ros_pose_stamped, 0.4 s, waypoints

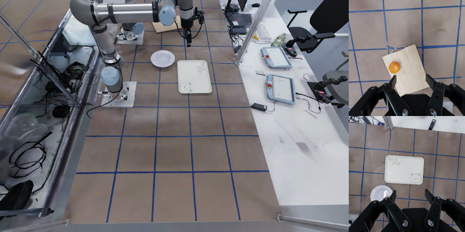R 524 -210 360, 13 0 -99, 10 -100 1, 82. L 455 581 220, 1 0 -100, -2 -100 0, 81. Camera 420 -1115 1005, 2 48 -88, 100 -1 2
right_pose: {position: {x: 0.5242, y: -0.2102, z: 0.3602}, orientation: {x: 0.997, y: 0.050, z: 0.063, w: 0.001}}
right_gripper: {position: 0.0816}
left_pose: {position: {x: 0.4551, y: 0.5808, z: 0.2199}, orientation: {x: -1.000, y: 0.011, z: -0.007, w: 0.001}}
left_gripper: {position: 0.0811}

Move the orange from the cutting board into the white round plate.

left_pose: {position: {x: 0.4335, y: 0.6689, z: 0.1367}, orientation: {x: -1.000, y: 0.011, z: -0.004, w: 0.000}}
